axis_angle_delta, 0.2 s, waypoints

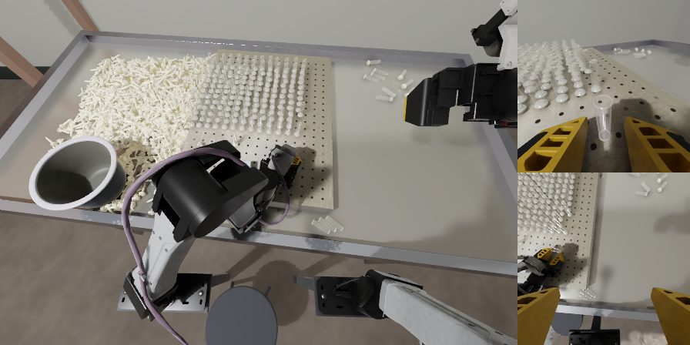R 275 -279 367, 50 -1 -86, -2 -100 0, 94. L 365 -76 81, 86 -49 -14, -50 -87 -1, 35. Camera 54 2 608, 43 2 -90, 2 -100 -1

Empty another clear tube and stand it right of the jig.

right position: 0.0 0.0 0.0
left position: -1.2 0.8 2.7; rotation: -0.80 -0.60 0.08 0.9; gripper: 3.6
